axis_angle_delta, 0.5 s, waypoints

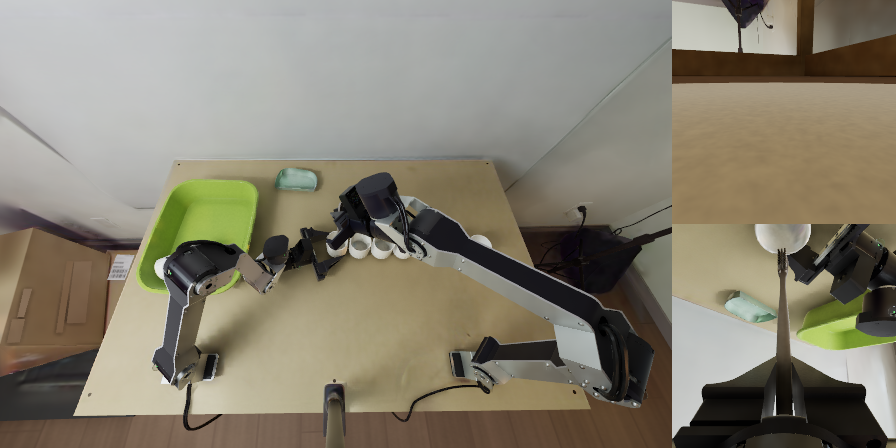R 318 -2 216, 52 57 -64, -74 68 0, 9. L 312 -8 30, 36 -92 -18, 93 36 0, 72. Camera 40 3 702, 46 -1 -89, -1 -100 1

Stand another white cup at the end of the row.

right position: 0.0 0.0 0.0; gripper: 0.0
left position: -2.4 13.9 9.1; rotation: 0.85 0.02 0.53 28.1; gripper: 7.2
